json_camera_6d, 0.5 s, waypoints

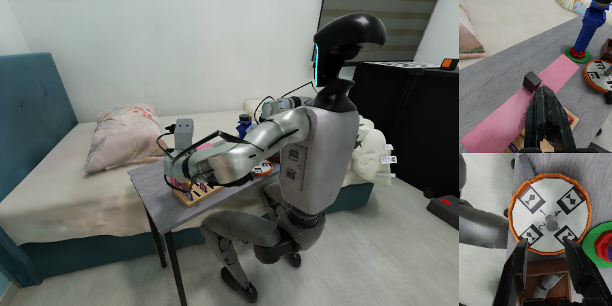R 130 -6 809, -15 94 31, -73 -32 60, 41. L -116 -8 653, 8 -20 98, 100 2 -8, 0. Camera 563, 0 -87 -49
{"right": {"position": [0.130, -0.006, 0.809], "rotation": [-0.662, 0.137, -0.737, -0.734, -0.316, 0.601], "gripper": 0.041}, "left": {"position": [-0.116, -0.008, 0.653], "rotation": [0.008, -0.979, -0.202, 0.997, 0.025, -0.077], "gripper": 0.000}}

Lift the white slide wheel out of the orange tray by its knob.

{"right": {"position": [0.123, -0.012, 0.812], "rotation": [-0.673, 0.111, -0.731, -0.715, -0.351, 0.605], "gripper": 0.040}, "left": {"position": [-0.141, -0.028, 0.666], "rotation": [0.019, -0.988, -0.156, 0.998, 0.028, -0.057], "gripper": 0.000}}
